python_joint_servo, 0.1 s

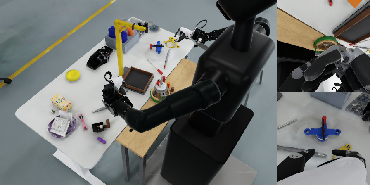R joints 30 -37 30 79 -77 -42 -44, 485 -375 125, 67 37 -64, 56 -82 11, 34, tips -15 117 192, -16 177 201, -26 128 150, -48 134 143, -69 139 137. L joints -51 44 -18 -66 97 -5 -31, 421 196 158, -35 -62 -70, 80 -59 11, 21, tips 57 135 191, 60 178 201, 60 135 146, 80 139 136, 101 145 128. Camera -145 775 1143, 40 -48 -78, -77 -64 0
right.servo_j([0.526, -0.649, 0.516, 1.374, -1.348, -0.726, -0.775])
right.gripper.move(0.034)
right.move_thumb(-0.015, 0.117, 0.192)
right.move_index(-0.016, 0.177, 0.201)
right.move_middle(-0.026, 0.128, 0.150)
right.move_ring(-0.048, 0.134, 0.143)
right.move_little(-0.069, 0.139, 0.137)
left.servo_j([-0.887, 0.768, -0.306, -1.154, 1.695, -0.091, -0.543])
left.gripper.move(0.021)
left.move_thumb(0.057, 0.135, 0.191)
left.move_index(0.060, 0.178, 0.201)
left.move_middle(0.060, 0.135, 0.146)
left.move_ring(0.080, 0.139, 0.136)
left.move_little(0.101, 0.145, 0.128)

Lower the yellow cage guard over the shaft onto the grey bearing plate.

right.servo_j([0.585, -0.640, 0.472, 1.319, -1.274, -0.777, -0.775])
right.gripper.move(0.039)
right.move_thumb(-0.015, 0.118, 0.192)
left.gripper.move(0.024)
left.move_index(0.060, 0.177, 0.200)
